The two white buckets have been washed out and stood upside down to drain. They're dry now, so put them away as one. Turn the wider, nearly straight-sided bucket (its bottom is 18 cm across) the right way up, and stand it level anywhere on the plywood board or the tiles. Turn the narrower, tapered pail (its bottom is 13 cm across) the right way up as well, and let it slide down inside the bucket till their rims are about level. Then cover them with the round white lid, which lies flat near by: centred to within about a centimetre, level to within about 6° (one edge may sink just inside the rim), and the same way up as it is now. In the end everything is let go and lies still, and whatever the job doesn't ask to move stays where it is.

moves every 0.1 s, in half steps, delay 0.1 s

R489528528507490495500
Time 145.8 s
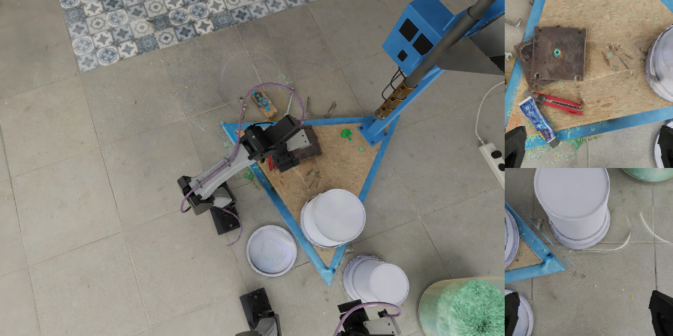C574 R583741203546586520536502407090 L533743332545587520536502407090

R479554557512478488500
R458582591520462485500
R454580618528452480500
R463582631533446478500
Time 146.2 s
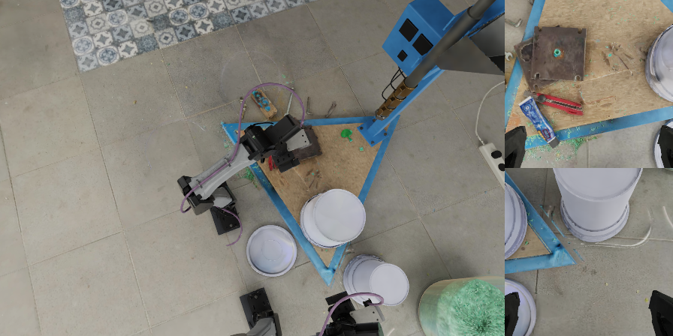C574 R576755210542586527546505412090 L533743332545587520536502407090

R470588639533444478500
R483594641535444473500
R488594643537446465500
R492586636542450454500
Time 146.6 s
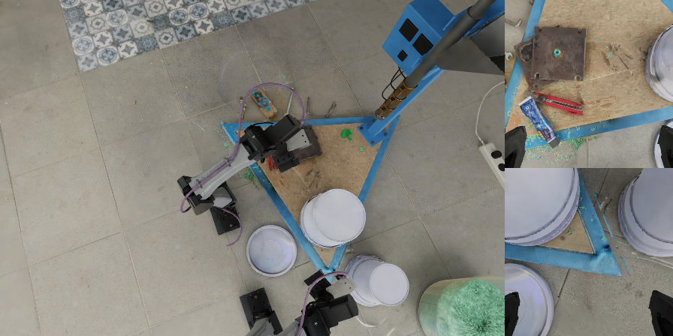C574 R566778229533582547570512430090 L533743332545587520536502407090

R493572632547452445500
R506538625549462444500
R517508621549470446500
R530466594542482454500
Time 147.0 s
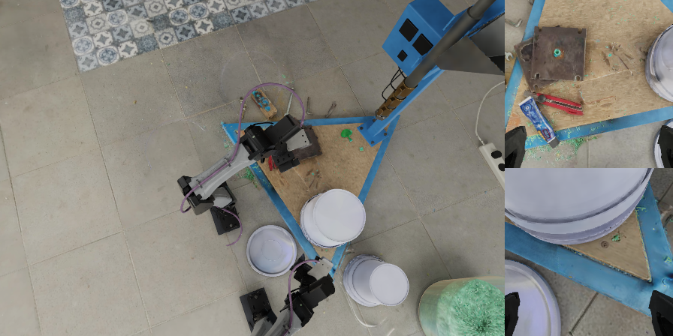C574 R559802245529570565587509451090 L533743332545587520536502407090

R532442567535492464500
R532434540528498474500
R518452527519500483500
R509468518512498490500
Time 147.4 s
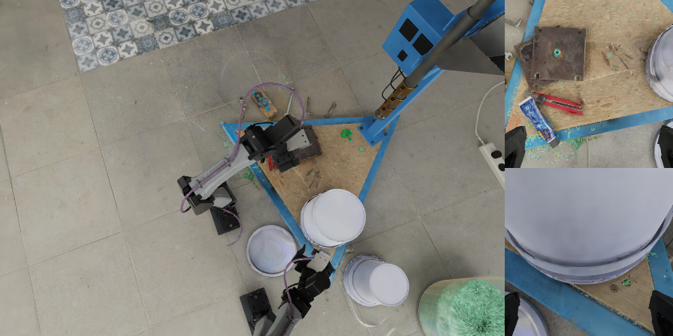C574 R563798252535557574589503455090 L533743332545587520536502407090

R506476514508498493500
R504480511507500495500
R504480511507498495500
R504480511507498495500
R504482511507500495500
R504482511507500495500
R504482511507498495500
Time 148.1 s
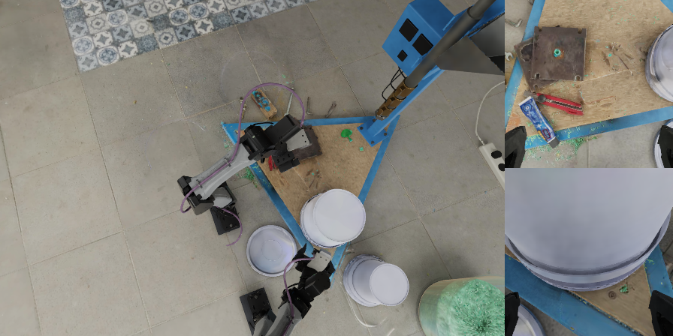C574 R563797252536556575589503455090 L533743332545587520536502407090

R502484510506498496500
R502484510506498496500
R502484510506498496500
R502484510506498496500
R502484510506498496500
R502484510506498496500
R502486510506498496500
R501488507
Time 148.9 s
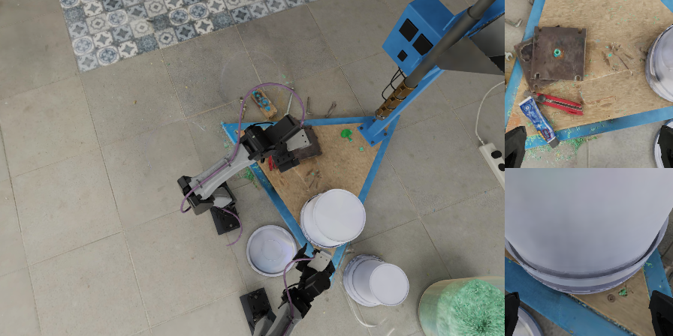C574 R564796253537555575589502455090 L533743332545587520536502407090

R499490506
R497494505
R497494505
R497494505
R498496504
R497496505
R497496505
R496496503
R496496503
R496496503
